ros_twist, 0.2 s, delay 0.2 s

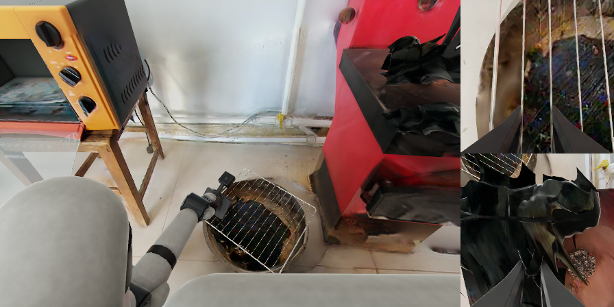R 502 -336 702, 22 26 -94, 97 -17 18, 14. L 528 93 150, 50 -38 -78, -61 -79 0, 26. Base. Camera 64 61 865, 71 2 -70, 1 -100 -1

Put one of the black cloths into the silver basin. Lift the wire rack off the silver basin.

right_twist: {linear: {x: 0.043, y: 0.280, z: -0.008}, angular: {x: -0.38, y: -0.09, z: -0.08}}
right_gripper: {position: 0.000}
left_twist: {linear: {x: -0.130, y: 0.186, z: -0.010}, angular: {x: 0.04, y: 0.03, z: 0.66}}
left_gripper: {position: 0.000}
cmd_vel: {linear: {x: 0.000, y: 0.000}, angular: {z: 0.01}}
